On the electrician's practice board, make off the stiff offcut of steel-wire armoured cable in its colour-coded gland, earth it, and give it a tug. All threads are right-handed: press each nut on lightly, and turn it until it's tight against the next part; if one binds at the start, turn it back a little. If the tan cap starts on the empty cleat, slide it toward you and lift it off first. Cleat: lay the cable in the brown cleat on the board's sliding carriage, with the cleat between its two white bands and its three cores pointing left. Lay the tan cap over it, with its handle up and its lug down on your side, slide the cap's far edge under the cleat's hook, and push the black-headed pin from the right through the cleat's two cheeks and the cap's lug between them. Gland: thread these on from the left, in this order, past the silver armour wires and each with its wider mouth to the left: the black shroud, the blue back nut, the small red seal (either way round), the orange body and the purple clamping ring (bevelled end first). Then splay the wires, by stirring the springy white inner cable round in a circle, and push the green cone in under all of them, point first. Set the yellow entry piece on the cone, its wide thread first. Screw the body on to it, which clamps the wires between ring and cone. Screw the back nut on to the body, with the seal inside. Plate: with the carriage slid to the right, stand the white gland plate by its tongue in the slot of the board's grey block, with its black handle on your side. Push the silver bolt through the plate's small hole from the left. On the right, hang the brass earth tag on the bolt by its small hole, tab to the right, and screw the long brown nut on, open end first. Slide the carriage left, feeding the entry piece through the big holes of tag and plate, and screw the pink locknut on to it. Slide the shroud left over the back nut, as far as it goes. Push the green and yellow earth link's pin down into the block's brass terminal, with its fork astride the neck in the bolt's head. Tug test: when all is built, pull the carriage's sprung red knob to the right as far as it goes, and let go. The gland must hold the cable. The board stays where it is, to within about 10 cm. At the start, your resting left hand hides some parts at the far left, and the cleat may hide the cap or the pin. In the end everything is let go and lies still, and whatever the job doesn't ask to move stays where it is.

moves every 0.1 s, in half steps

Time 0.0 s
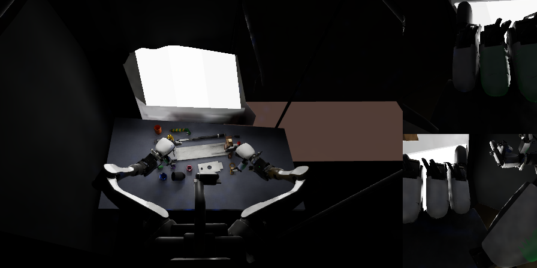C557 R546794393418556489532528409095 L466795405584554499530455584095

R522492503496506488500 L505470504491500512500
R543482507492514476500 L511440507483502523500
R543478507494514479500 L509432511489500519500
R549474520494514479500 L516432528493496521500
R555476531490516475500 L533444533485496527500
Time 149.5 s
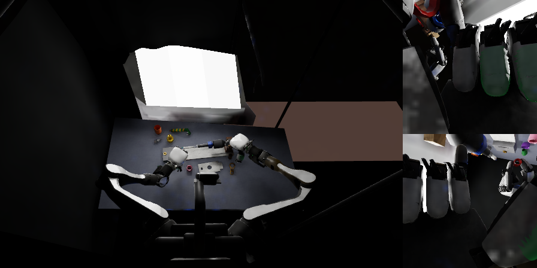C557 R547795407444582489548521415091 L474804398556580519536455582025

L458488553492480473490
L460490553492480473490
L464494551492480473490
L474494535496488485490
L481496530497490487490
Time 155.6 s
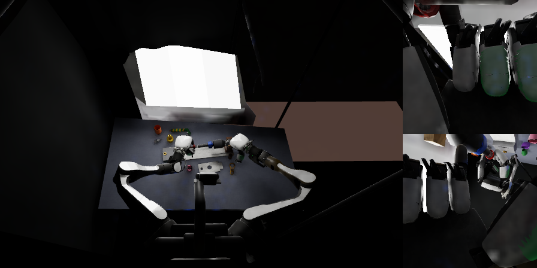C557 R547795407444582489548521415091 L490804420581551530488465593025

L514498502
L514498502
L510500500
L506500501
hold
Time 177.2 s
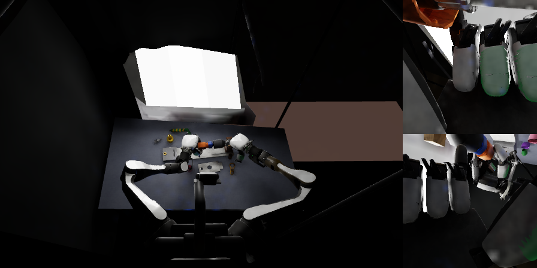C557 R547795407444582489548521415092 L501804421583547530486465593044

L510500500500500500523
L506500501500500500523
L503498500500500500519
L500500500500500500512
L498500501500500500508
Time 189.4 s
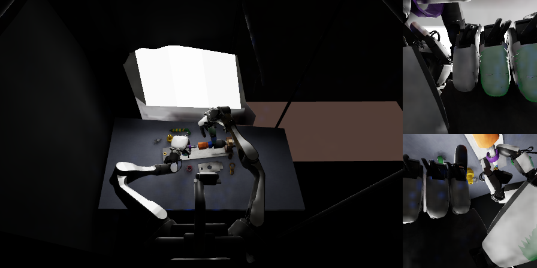C557 R513784424484573433546445430092 L484804419579553530487465593028

L517498502
L511498501
L506498501
hold
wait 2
L503498500
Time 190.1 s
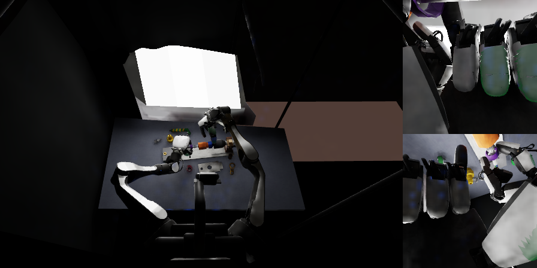C557 R513784424484573433546445430092 L486804420579553530487465593028

L507498499500498497490
L510498500
L510500500
L510500500
L508498501
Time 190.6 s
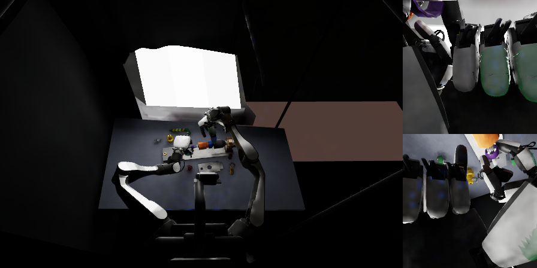C557 R513784424484573433546445430092 L487804420580552531486465593028

L507500502
L507500502
L508500501
L508498501
L508498501
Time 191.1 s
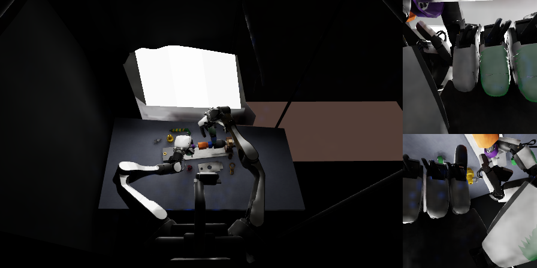C557 R513784424484573433546445430092 L489804420580552531486466593028

L508498501
L510498503
L511498501
L508498501
L504500499
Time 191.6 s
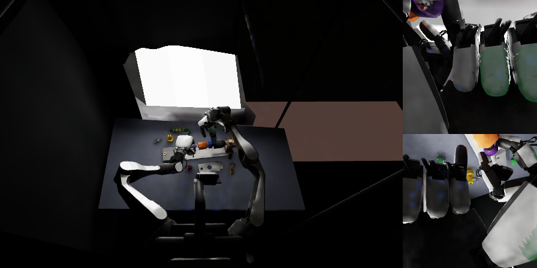C557 R513784424484573433546445430092 L491804420580552531486465593028

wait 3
L504502502
L507502502
L511502501
L513502500
L511500501
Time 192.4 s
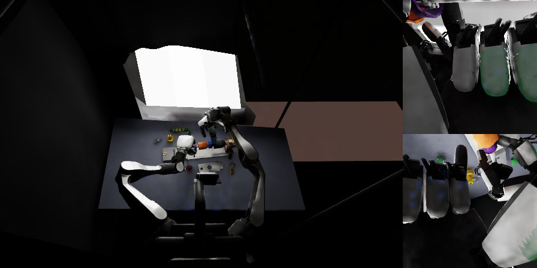C557 R513784424484573433546445430092 L492804420580552531486465593028

L511500501
L508500501
L508500501
L508500501
L510500500
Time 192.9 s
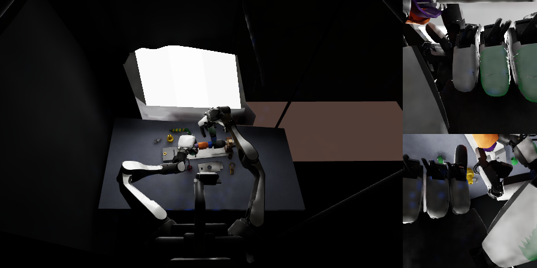C557 R513784424484573433546445430092 L494804421580552531486465593028

L511500501
L511500501
L508500501
L504500499
hold
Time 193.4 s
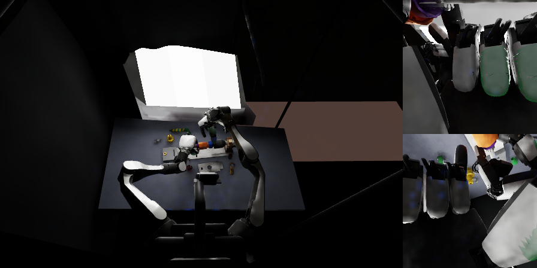C557 R513784424484573433546445430092 L495804421580552531486465593028

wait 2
L502500499500500500524
L502500499500500500524
L500498500500500500520
L500500500500500500512
L500500500500500500508
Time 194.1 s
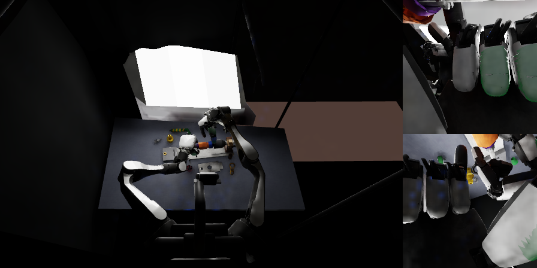C557 R513784424484573433546445430092 L496804421580552532486465593040

L500500500500500500506
L500500500500500500505
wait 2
L475486491495496504500
L450472481489492506500
L437462478488490507500
